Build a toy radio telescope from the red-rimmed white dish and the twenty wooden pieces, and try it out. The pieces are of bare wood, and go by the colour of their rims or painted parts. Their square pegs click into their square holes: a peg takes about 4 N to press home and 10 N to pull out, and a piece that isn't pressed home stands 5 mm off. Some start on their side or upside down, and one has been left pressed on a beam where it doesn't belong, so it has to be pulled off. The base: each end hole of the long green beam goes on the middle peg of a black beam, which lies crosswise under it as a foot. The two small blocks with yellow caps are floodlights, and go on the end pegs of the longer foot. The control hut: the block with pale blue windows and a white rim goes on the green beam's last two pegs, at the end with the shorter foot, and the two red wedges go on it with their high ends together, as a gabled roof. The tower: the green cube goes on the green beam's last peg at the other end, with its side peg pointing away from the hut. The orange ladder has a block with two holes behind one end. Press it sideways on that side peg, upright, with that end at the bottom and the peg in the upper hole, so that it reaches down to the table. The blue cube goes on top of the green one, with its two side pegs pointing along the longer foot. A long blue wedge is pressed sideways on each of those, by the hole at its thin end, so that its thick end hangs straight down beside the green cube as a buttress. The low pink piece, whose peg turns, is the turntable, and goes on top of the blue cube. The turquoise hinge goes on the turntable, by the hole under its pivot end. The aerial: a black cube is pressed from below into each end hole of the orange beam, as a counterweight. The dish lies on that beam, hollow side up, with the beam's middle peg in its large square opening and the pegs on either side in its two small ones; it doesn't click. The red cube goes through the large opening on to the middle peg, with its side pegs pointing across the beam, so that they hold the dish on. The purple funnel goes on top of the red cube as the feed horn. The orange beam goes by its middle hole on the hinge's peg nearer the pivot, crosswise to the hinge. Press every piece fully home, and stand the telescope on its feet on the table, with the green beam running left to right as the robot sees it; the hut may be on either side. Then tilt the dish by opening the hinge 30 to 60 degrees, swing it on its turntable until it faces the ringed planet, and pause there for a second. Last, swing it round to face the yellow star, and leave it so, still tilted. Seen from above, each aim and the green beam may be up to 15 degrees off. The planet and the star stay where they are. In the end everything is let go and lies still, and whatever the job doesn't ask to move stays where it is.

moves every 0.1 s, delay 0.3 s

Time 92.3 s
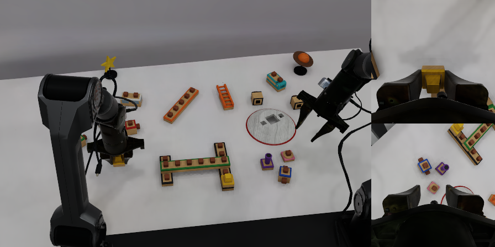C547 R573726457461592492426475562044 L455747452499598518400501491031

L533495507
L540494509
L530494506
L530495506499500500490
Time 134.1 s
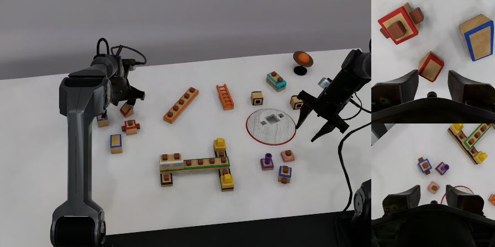C547 R574726457461592492426475562044 L450751508509594532404499528043

L499498498499525499500
L499499497498526499500
L499498497499526500500
L499498497499526500500
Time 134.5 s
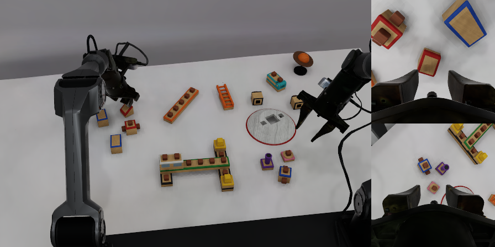C547 R574726457461592492426475562044 L449749509517594529416499554043

L500501497499521499500
L501505498498516499500
L502507497498511498500
L502505497498507498500
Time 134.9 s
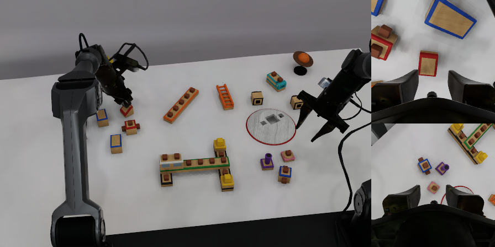C547 R574726457461592492426475562044 L449749509523594524434498575043

L501501497499504498500
L500499498
L500498499
L500498499
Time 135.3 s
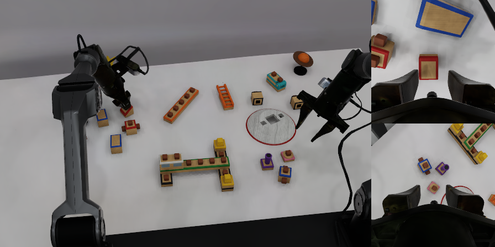C547 R574726457461592492426475562044 L449751509525595520441499581043

L500498499
hold
hold
hold
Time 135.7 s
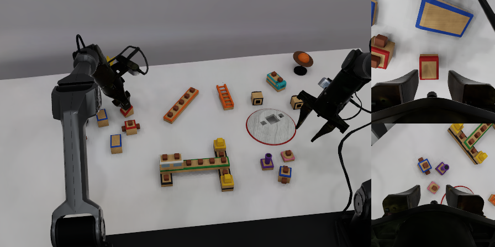C547 R574726457461592492426475562044 L449751509527594520441499581043

hold
L501508499500500500511
L503513499499500500511
L504517499499500500506
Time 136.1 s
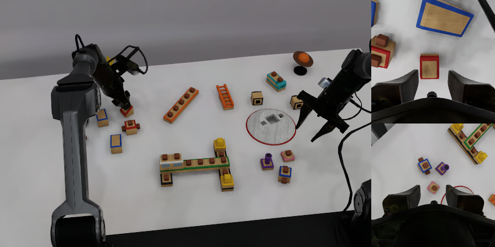C547 R574726457461592492426475562044 L449750509527594520441500581043

L504516499
L504512501
L504510503
L504511503
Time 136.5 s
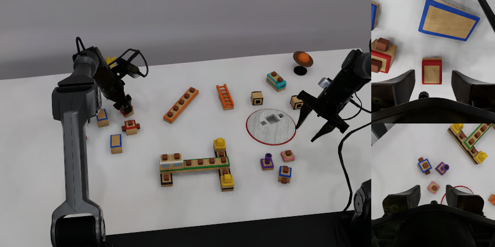C547 R574726457461592492426475562044 L449754507528594517442502581053

L504512502
L504511503
L504509503
L504506503
